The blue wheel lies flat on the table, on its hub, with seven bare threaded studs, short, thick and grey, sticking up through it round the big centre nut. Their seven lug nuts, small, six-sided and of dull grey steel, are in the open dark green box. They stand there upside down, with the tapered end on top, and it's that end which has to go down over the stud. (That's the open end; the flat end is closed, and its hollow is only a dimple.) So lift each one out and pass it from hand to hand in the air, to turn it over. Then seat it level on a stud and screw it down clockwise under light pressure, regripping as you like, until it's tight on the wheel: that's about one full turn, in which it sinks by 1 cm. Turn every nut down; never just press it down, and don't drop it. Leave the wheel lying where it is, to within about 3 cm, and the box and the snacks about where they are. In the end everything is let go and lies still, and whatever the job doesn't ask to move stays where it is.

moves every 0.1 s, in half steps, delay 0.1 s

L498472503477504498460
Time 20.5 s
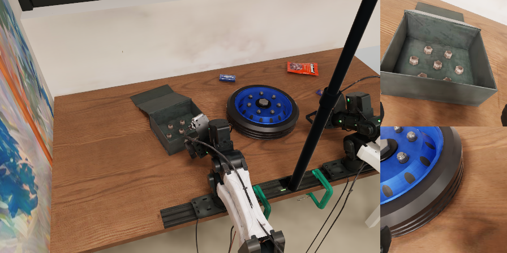C545 R625706465462552577592518534096 L510697434465541584584475547095

L498446506452508498460
L482410553427518496463
L467390604420526493481
L451436644422530489492
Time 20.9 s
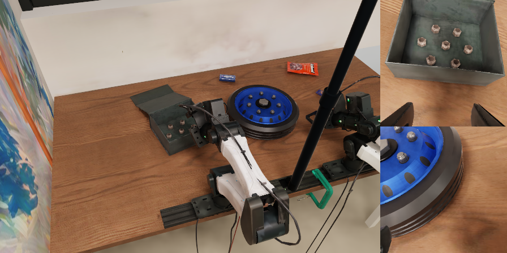C545 R625706465462552577592518534096 L508692436471571564585489552042

L443480658433532485500
L450514631451528486500
L455520610469522488500
L471512573484518491500
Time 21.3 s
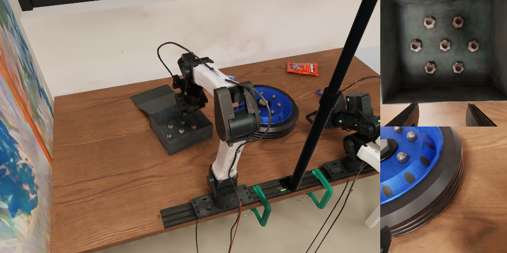C545 R625706465462552577592518534096 L500694459487596526590501543038

L477504554493512495500
L487492532501508498500
L491484523506506499500
L492480514506504499500
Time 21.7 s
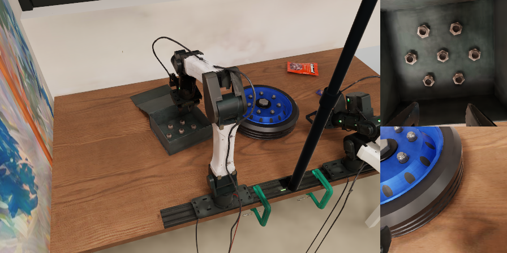C545 R625706465462552577592518534096 L497698465491598519593501538038

L492480514507502500500
L492484514507502500500
L494484513507502500500
L495486511
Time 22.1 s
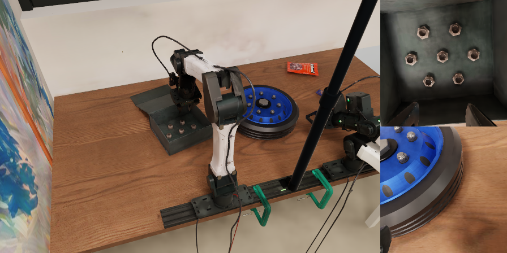C545 R625706465462552577592518534096 L497697466492598519593500537038

L497490508
L498494506
L499498504
hold
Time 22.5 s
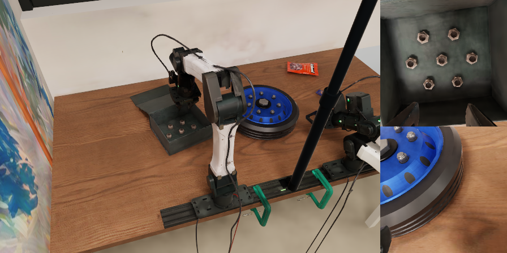C545 R625706465462552577592518534096 L496695467492597521593500536038

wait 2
L491518481490502498500
L480534462478504497500
L476580444456510489500
L476618437441518483500
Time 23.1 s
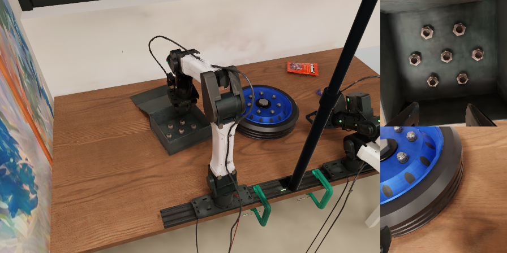C545 R625706465462552577592518534096 L494698464494599515593500536038

L485624455444518483500
L492610473456514486500
L498570486473508493500
L497544490481504496500
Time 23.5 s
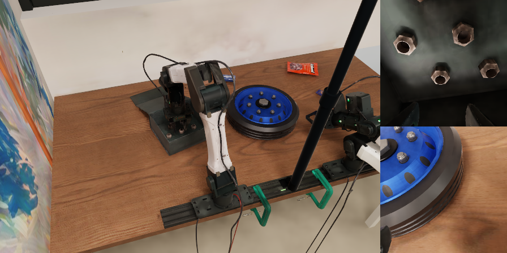C545 R625706465462552577592518534096 L493718458506599488595498530038

L495520494490504500500
L496508492492502501500
L497502490493502503500
L497502490493502503500
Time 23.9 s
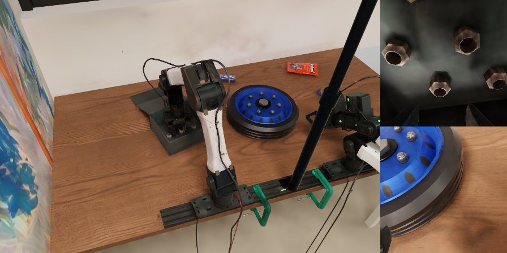C545 R625706465462552577592518534096 L492722459508598485596497529038

L498502489493502503500
L498504489493502503500
L500502490493502503500
L500502493
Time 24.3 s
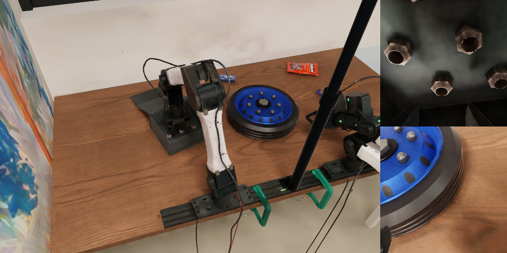C545 R625706465462552577592518534096 L492722458507598483596498529038

L501502496
hold
hold
hold
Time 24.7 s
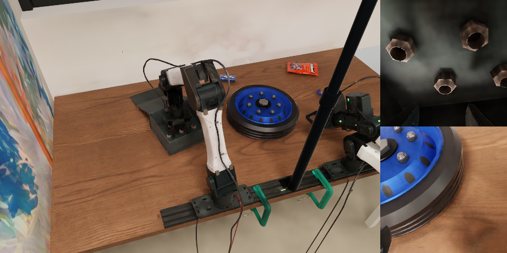C545 R625706465462552577592518534096 L492722457506598482596499528038

hold
L505514496501502498500
L509530491501506498500
L510540485498506499500
L510542485
L508536489
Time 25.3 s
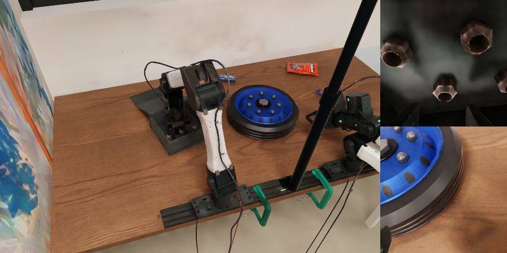C545 R625706465462552577592518534096 L492725457506598482596499527038

L507530490
L505524493
L503518500
L503514500
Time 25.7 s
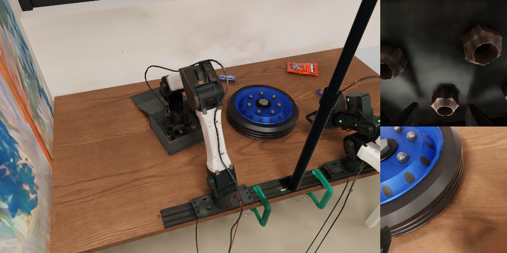C545 R625706465462552577592518534096 L492729456506598481596499527038

L503510500
L502506501
L502506501
L502506501
L502506501
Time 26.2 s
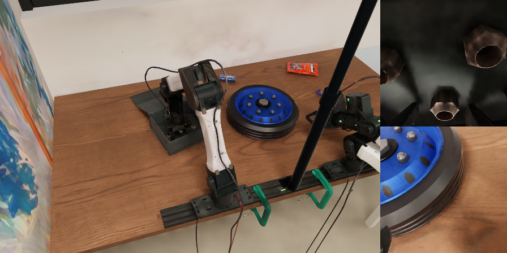C545 R625706465462552577592518534096 L492730456506598481596499527038

L503504500
L504504498
L505504496
L503504495
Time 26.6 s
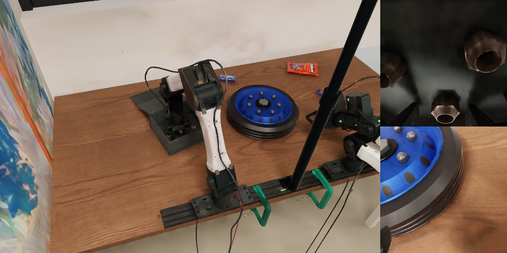C545 R625706465462552577592518534096 L492730457506598481596499526038

L502502497
hold
hold
hold
R488490504502494504460 L500500500500500500475
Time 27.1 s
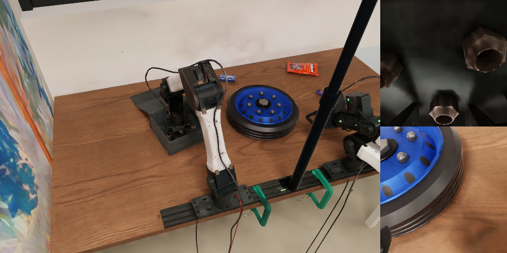C545 R625706465462552577592518534096 L492730456506598481597499526038

R477478506503488507460 L500500500500500500475
R454458510507478515478 L500500500500500500487
R437440510509470519500 L500500500500500500493
R425426509512462521500 L500486500504500501494
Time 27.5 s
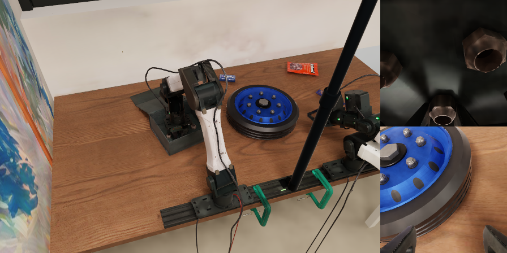C545 R621704467456549575590521539054 L492730456506598481597499526020

R422416507513458524500 L500470500508500503494
R417410503516454523500 L499434502520500509490
R417408500517452524500 L499396504531500515490
R416410498518450523500 L499348516561506521504
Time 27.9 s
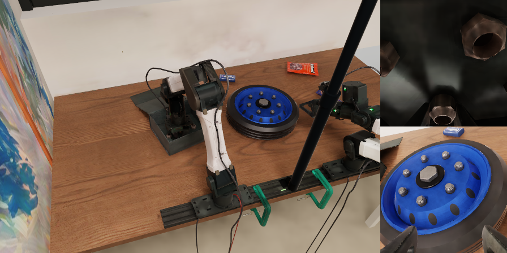C545 R610694470438539568579528555053 L493728455505598483597499526020

R416410495518448523500 L501326520582514523500
R414410491521444522500 L537344514599542523500
R413410488522440520500 L575372511607568521500
R411414481524432522500 L612410500600590524500
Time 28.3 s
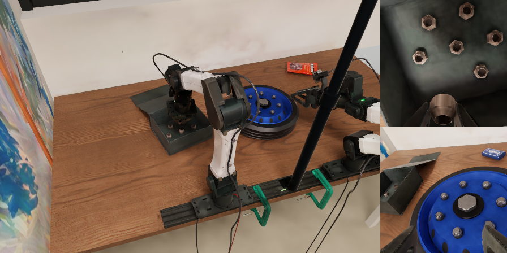C545 R599683472420526554560531574053 L494704459489595530599506516020

R410418479528428522500 L633430502594604529500
R414434469529422521500 L644438503589612540500
R422446462532418520500 L653440505588616549500
R433468456535416517500 L658438501588616556500
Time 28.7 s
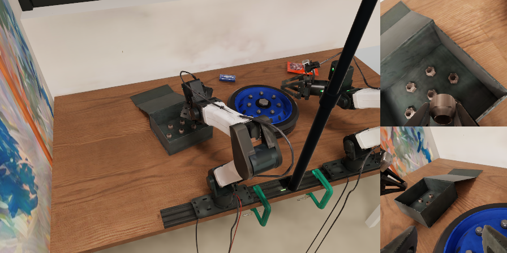C545 R585674473404509527529525592053 L510694460499562578593529477020

R444486451535414512500 L660440495586616562490
R461504451529422508500 L663444490583616566490
R476510454527432507500 L662444484584616568504
R489510460522448503500 L662450481586614565500
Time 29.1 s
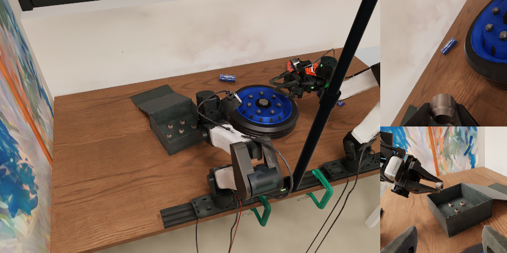C545 R577674469400499490490510599053 L532684463535524591555573460020

R493508468516462501500 L663456477589614565500
R496496478515476503500 L641474477578600552490
R496490485512484504500 L619474480572586543490
R496486492509490504500 L586464489552562527504
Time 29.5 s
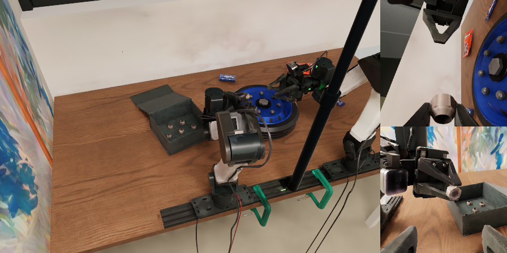C545 R577677465404500474474506596053 L555680463575506566510597480020

R495486497509494504500 L563468493532544513500
R496488499506494502500 L536468494520526507500
R494488501504496501500 L518474495512514501490
R494490501 L508472496509510501490
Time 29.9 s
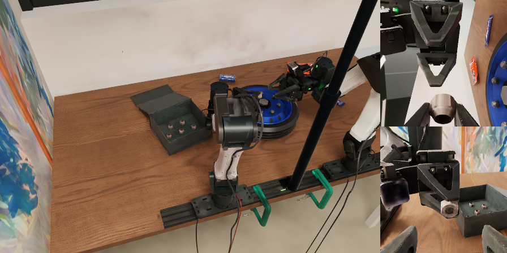C545 R577676465404500471471503596053 L564678463586504550500600493020

R497492498506498502500 L507474497507508500504
R498494499 L506476499507508500500
R500496500 L504474498507506500500
L504480498506506499490
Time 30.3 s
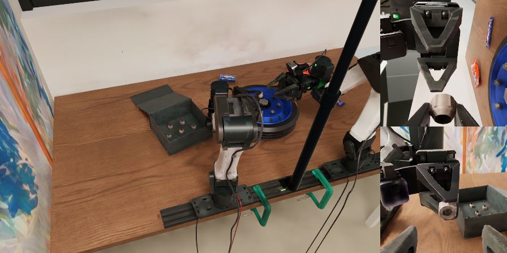C545 R576675465405500470470502595053 L565677463587503549499600495020

L502486497
L501490498503502500504
L500492500
L500494500
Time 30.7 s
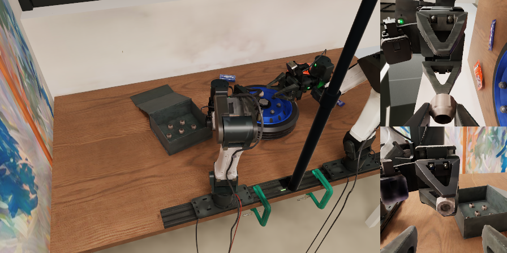C545 R576675465405500470470501595053 L565676463588503547499600496020

L500496500500498500490
L500496500
L500498500500498500504
hold
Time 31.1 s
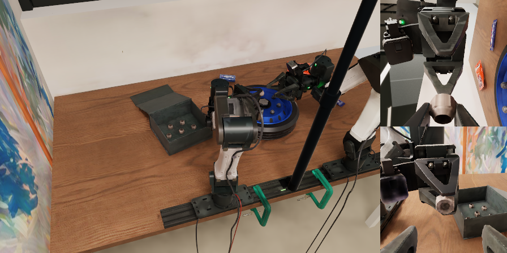C545 R576675465405500470470501595053 L565675463589502546499600497020

hold
L499502502498498499490
R481500489
R462500478 L499502502498498499504
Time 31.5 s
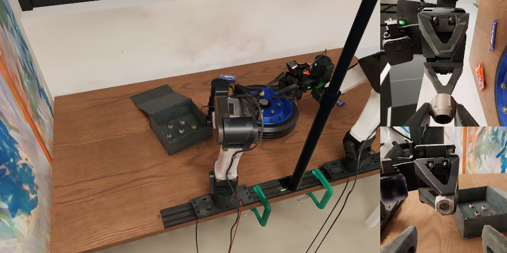C545 R576675465405500469469501595053 L565675463589502546499600497020

R453498480
R454496492505506503500
R463498504505510503500
R471502507502510501500 L500502500500500500490
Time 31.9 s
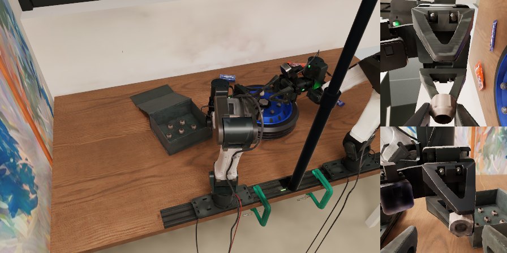C545 R569675459406500466466501594053 L565675463588502547500600496020

R482506512500510500500 L498502499500500500504
R489506512500508500500
R494506513500506500500
R493506510
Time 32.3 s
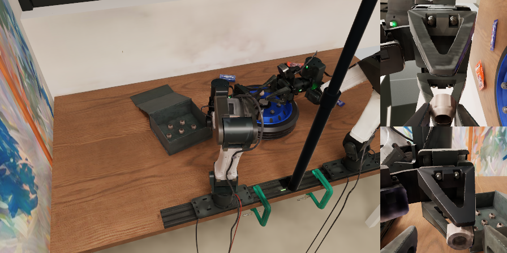C545 R567674459405500468468500595053 L565675463588502547500600497020

R494508508 L500504500500500500490
R494508508
R497508508 L500506500497500500504
R498508506 L500506500
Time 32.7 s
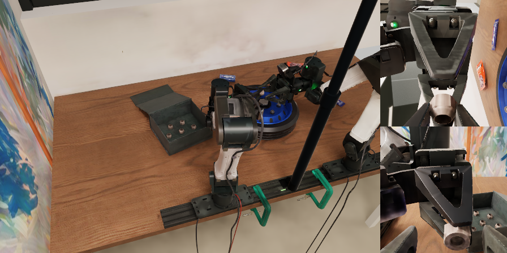C545 R566674460405500469469500595053 L565674463588501547500600498020

R498506503 L500506500
R499504502 L500504500
hold
hold
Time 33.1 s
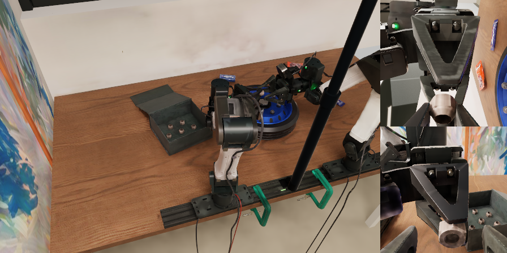C545 R566675460405500470470501595053 L565675463588502547500600497020

hold
hold
hold
R500500500498500499460
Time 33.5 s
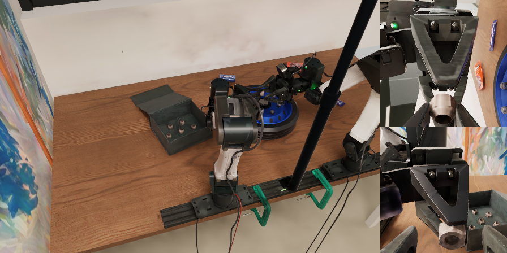C545 R566675460405500470470500595053 L565675463588502547500600496020

R500500500498500499460
R500500500500500500482
R501500498500498500494
R501500496498498499494 L500500500502500501490
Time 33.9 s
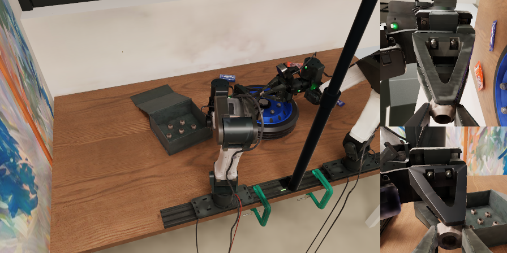C545 R566675461405500470470500595020 L565675463589502546500600496020

R501500498498498499494
R503500500500500500504 L492500497503498500523
R506498499 L485498494503494500523
R519502518505516496500 L462506491481480492514
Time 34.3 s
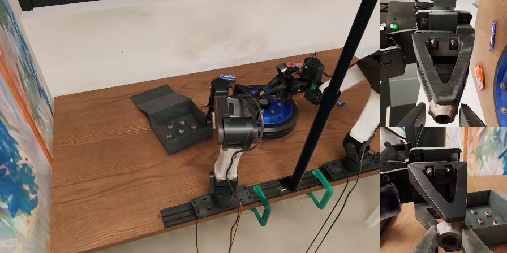C545 R566675461405500470470500595020 L565675463589502547499600496034

R535506537512532494500 L442512489463466484500
R544506580543556477500 L422522497432448467500
R550514618570574456500 L411532506411436453500
R544508643603558433500 L405538514399426442500
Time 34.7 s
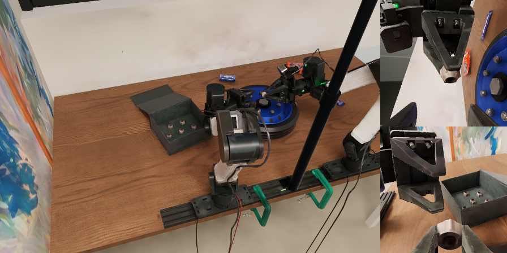C545 R570681466402515485486509599020 L557678460579509560510596474041

R540496662620536413500 L400540518398420436500
R542500659614500397500 L397540521401414433500
R545514656599474383500 L395530524406410432500
R544528643578446381500 L393514528413406436500
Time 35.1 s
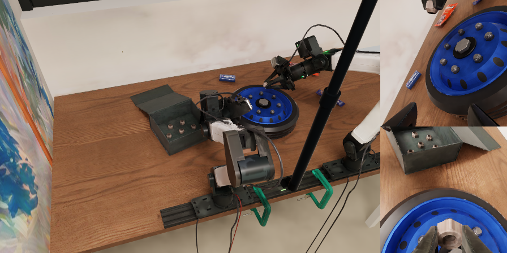C545 R576683485421561511494475597020 L543690460556533576552558437041

R545528634564428384500 L393510528414402438500
R537538611547408391500 L393514528415398443500
R531548595531396397500 L392522525414396445500
R521562564515408420500 L392524522413392454500
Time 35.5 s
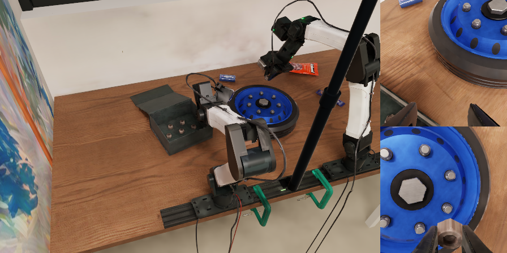C545 R582688502468595504444477579020 L530695460533563570589505454041

R513568541505422440500 L392524522414390459500
R511556520502450462500 L392528522415390472500
R506542512500470478500 L392534522413388481500
R507522507501486488500 L407556518409396495500
